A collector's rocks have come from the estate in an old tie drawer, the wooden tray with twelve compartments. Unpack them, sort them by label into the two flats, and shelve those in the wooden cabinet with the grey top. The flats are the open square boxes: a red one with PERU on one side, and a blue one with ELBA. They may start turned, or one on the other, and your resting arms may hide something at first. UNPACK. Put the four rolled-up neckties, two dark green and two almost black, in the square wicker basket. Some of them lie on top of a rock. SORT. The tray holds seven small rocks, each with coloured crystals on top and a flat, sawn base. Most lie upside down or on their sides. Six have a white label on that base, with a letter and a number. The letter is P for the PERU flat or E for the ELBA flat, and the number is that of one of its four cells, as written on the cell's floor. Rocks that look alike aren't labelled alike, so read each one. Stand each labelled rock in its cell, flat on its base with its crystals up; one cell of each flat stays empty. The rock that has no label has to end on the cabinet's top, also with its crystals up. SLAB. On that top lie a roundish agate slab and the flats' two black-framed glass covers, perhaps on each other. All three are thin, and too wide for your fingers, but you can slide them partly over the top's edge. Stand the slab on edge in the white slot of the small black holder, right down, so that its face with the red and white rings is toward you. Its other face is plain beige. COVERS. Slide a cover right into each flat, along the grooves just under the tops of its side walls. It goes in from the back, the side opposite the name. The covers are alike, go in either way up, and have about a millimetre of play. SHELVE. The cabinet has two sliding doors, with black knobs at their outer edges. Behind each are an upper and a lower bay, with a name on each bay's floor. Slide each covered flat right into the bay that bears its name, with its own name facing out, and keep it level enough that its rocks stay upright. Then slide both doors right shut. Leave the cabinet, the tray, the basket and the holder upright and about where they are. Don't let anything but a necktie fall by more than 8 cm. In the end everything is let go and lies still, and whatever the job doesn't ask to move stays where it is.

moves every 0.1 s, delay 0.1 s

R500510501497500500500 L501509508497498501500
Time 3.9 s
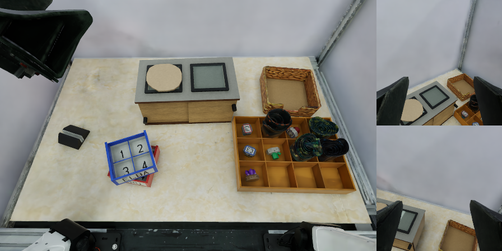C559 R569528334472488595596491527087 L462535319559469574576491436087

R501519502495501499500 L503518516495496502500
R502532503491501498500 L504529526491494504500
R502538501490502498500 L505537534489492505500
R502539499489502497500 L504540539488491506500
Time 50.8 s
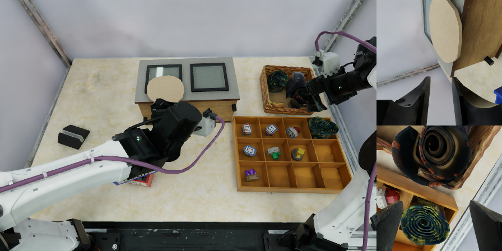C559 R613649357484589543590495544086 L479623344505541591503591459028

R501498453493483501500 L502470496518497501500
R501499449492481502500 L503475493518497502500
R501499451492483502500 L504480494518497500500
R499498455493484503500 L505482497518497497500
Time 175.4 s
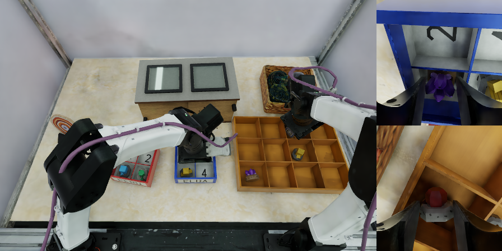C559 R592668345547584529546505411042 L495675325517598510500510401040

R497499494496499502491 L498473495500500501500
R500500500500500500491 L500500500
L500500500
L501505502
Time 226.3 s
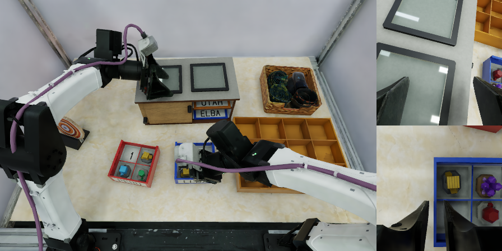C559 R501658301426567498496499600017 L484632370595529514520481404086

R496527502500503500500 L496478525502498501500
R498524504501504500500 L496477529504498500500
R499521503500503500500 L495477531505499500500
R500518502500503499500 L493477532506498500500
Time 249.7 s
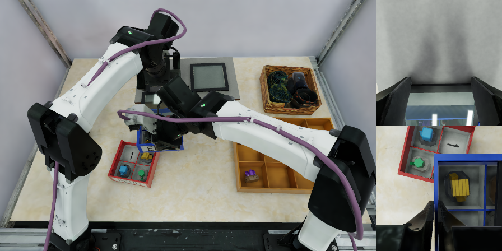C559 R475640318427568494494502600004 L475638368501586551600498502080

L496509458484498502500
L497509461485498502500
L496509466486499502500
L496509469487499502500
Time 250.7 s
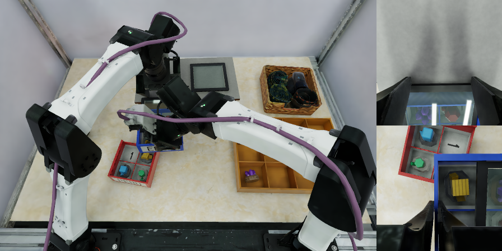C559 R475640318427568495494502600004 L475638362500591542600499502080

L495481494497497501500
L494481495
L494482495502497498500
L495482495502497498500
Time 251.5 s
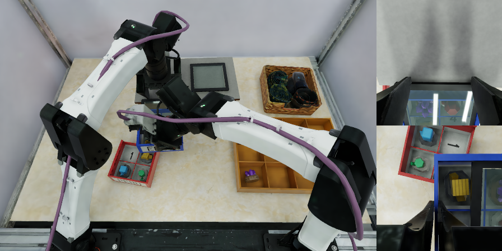C559 R475640318427569495494501600004 L474637360498593536600501503080

L495483496
L498485507506498498500
L503488523512498497500
R498499497 L506492528513498497500
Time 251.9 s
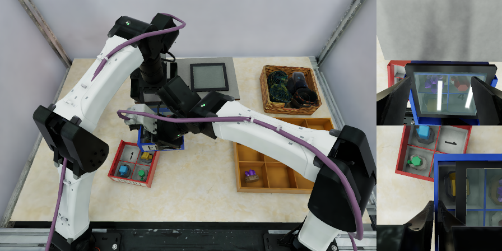C559 R476640319428569497496501600004 L472634352498596528600502502080

R497499497 L507495528513498498500
R497499497 L507495526512498498500
R497499497 L506497524511498498500
R497499497 L505498520508499498500
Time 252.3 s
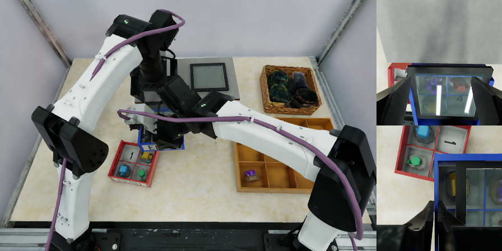C559 R476640319428569497496501600004 L473633356498594534600501503080

R497499497 L505500515506499498500
R498499497 L505501510504500499500
R498499498 L503503505
R498499498 L502504502
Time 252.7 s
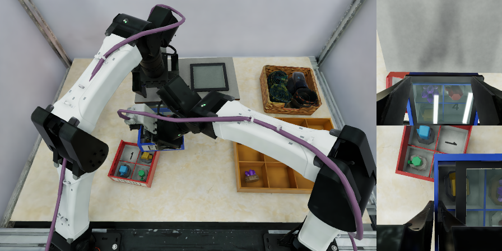C559 R476640318428569496495501600004 L474632360500592540600499503080

L500505499
L499505498
L499505497
L499505497
L499505497
L499505497
L499505497
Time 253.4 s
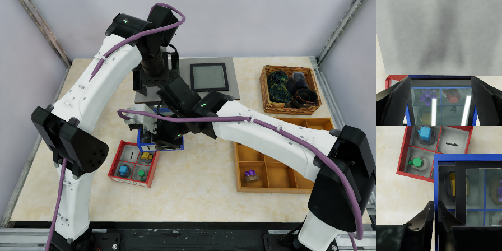C559 R476640318427569496495501600004 L474632360500591540600499504080

L500504497
L500502498
hold
hold
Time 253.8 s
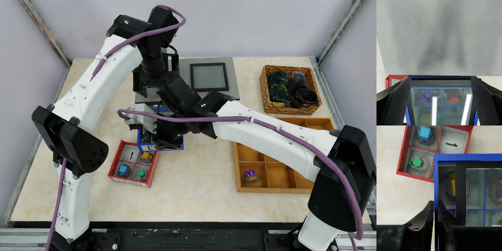C559 R476640318427568496495501600004 L474633360499592539600499504080

hold
R500501497
R500500495501500501497
R501500487
R501498479
R503494474
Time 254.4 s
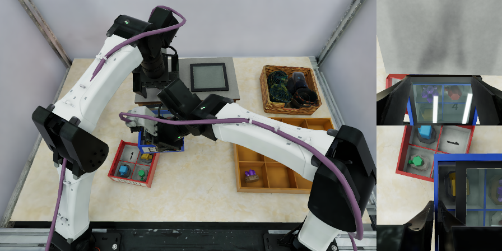C559 R476644316428570494494503600004 L474633359499592539600500504080

R504487474502501503497
R513487484504502504497 L501498503
R521493494504504504497 L502497504502499498500
R530502501504504503497 L500497497505500499460
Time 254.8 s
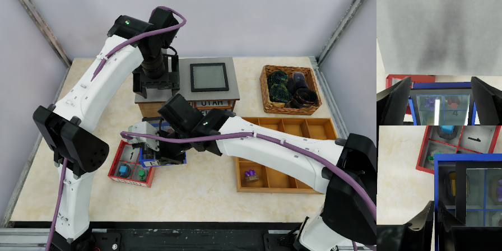C559 R479645307428569492491503600004 L474634360499592538600500504080

R534509503503504502497 L498497488507501499460
R537511507503504501497 L495496475514503499460
R537511507504503502497 L496483471525505496460
R535509506505501503497 L499478471534506494462
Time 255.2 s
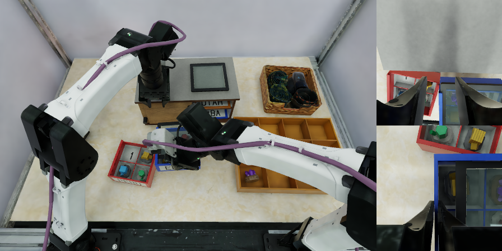C559 R491652307429571495496504600004 L470640349496593537600504502020

R534508504505499504497 L502478476539507493480
R533509504504499503497 L502487483539507494500
R532510503504499503497 L501497484537506495500
R522505502504498503497 L503496496529504496500
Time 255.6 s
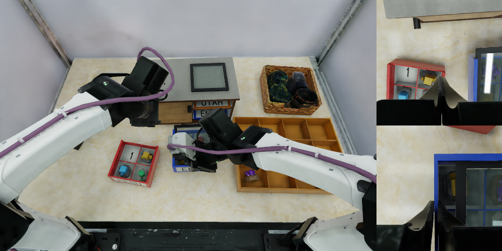C559 R502657308429570497498502600004 L468640335504579562600500494000

R521506501503498503497 L502496495529503496500
R521506501503498503497 L502496493530503496500
R517503501502498503497 L499500490525503497500
R516502503 L499499488523503497500
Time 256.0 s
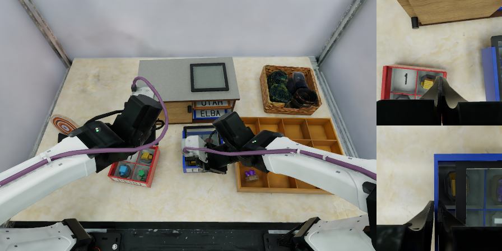C559 R510661308428570499498500600004 L467645327509565575599500487000

R511499505 L500494495523502496500
R509499504 L498501491522501497500
R507499501 L499499494517501498500
R508500503 L499495498516500497500
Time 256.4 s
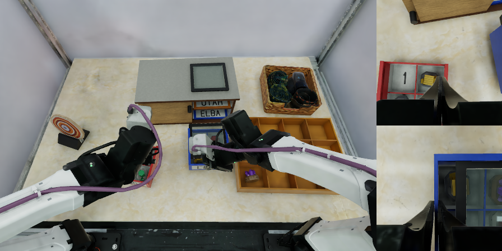C559 R512661311428569500498497600004 L466648323513553584599501484000

R508501503 L500493500515499497500
R508501504497498499497 L498497497512500498500
R508502504497499499497 L499496499510500498500
R506502503496498498497 L498493503508499498500
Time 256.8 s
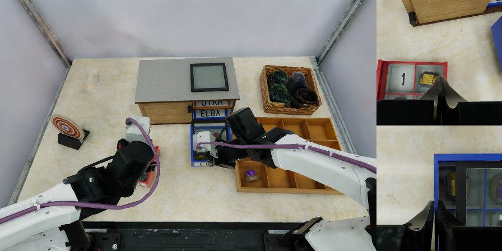C559 R514662313427569501498496600004 L466648322515546588599500483000

R505500505496498499497 L499493504506499498500
R504499506497499500497 L499494503505499499500
R503498507 L499495502504499500500
R503498506 L499496502504500500500
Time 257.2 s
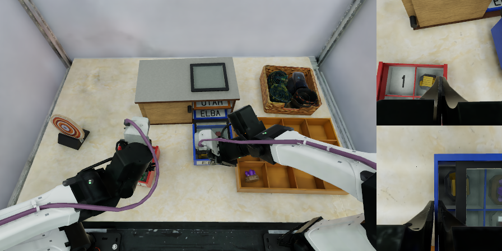C559 R516663315428569501498496600004 L466647323514543589599500484000

R501497504497498500497 L499497501503500500500
R500497502497498500497 L499498501
R499496499497498500497
R499497498497499500497
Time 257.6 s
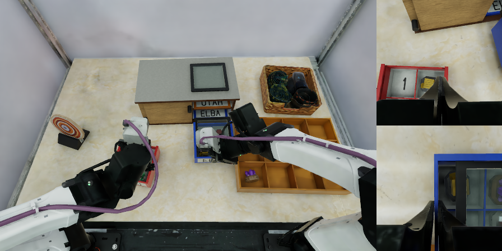C559 R516663317428569502498495600004 L466646323514541590599500484000

R500497497496499500497
R500497497496499500497
R500498498496499500497
R500499498
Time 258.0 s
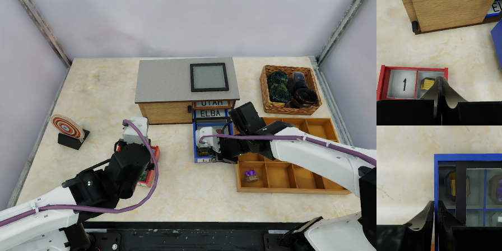C559 R516662316428569500497497600004 L466646323514541590599500484000

R501501498
R501501498
hold
hold
